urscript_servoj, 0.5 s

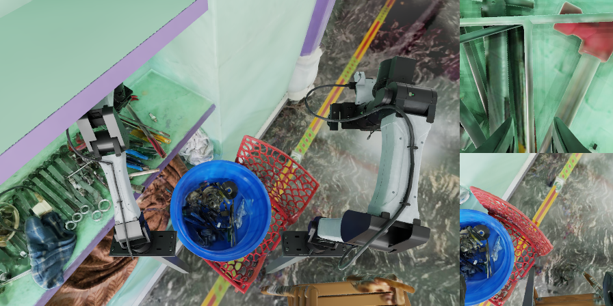R joints -13 76 99 -84 -6 -11, 273 -325 306, 47 0 -88, -1 -100 -1, 98. L joints 13 140 134 -73 -13 -47, 494 432 85, 12 26 -96, 88 -47 -1, 28. Camera -146 6 868, 49 -1 -87, 0 -100 1
servoj([-0.2331, 1.3348, 1.7221, -1.4718, -0.1094, -0.1926]) # right
rq_move(0) # right
servoj([0.2287, 2.4422, 2.3404, -1.2819, -0.2238, -0.8258]) # left
rq_move(182) # left

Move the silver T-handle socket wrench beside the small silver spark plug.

servoj([0.2419, 2.4088, 2.1410, -1.1065, -0.2237, -0.8208]) # left
rq_move(183) # left
